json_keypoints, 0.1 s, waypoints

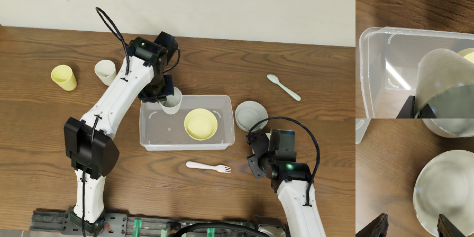R 233 -260 91, 37 -1 -93, 45 -87 19, 46. L 377 74 171, 1 -7 -100, 19 -98 7, 5. Camera 23 6 907, 37 1 -93, 6 -100 2
{"right": {"points": [188.6, -258.7, 202.6, 218.4, -231.6, 85.0, 248.0, -288.6, 97.6]}, "left": {"points": [375.2, 82.2, 290.6, 379.4, 62.1, 171.8, 374.5, 86.7, 170.1]}}

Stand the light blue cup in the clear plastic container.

{"right": {"points": [188.1, -257.8, 202.3, 218.0, -231.7, 84.4, 247.7, -288.9, 97.6]}, "left": {"points": [374.0, 83.6, 236.4, 375.1, 66.7, 117.1, 371.1, 86.3, 116.0]}}
